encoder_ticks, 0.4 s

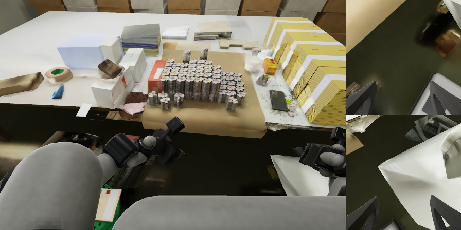R joints 31 0 41 -147 16 79 1, 357 -424 116, 52 -37 -77, -58 -81 0, 63. L joints 15 52 -19 -147 12 51 -23, 402 52 122, 39 -59 -70, -83 -56 1, 67. Torso joints 680. Base. Camera 63 60 645, 69 1 -72, 0 -100 -1
2395,2047,2518,377,2225,2941,2058,63,2221,2642,1832,370,2188,2626,1782,67,680,0,0,2048

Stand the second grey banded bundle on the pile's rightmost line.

2395,2047,2518,377,2225,2941,2058,64,2221,2642,1832,371,2188,2626,1782,68,680,19,5,2056
